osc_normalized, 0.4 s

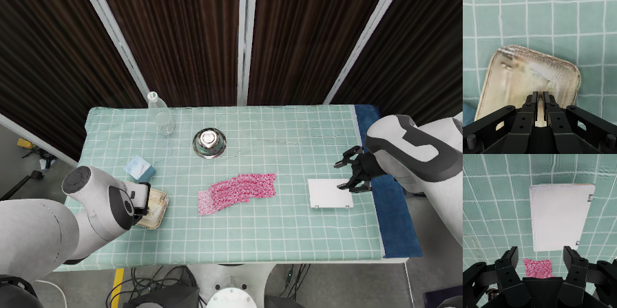R 505 -288 132, -5 43 -90, -99 -11 0, 60. L 340 336 42, 1 -13 -99, -99 -11 1, 7. Camera 212 16 896, 39 6 -92, 12 -99 -1

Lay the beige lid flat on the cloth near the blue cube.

[0.000, 0.000, 0.000, 0.000, 0.000, 0.000, -0.40, -0.016, 0.021, -0.052, 0.000, 0.000, 0.000, 1.00]
